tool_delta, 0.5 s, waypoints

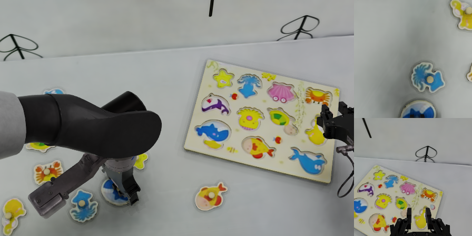R 278 689 347, -14 58 80, 98 -1 18, 25. L -111 830 251, -11 99 -9, -66 0 75, 11. Camera 847, 0 90 44, 100 0 0

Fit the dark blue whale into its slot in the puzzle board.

R500500500500500500499 L504500466500499500489
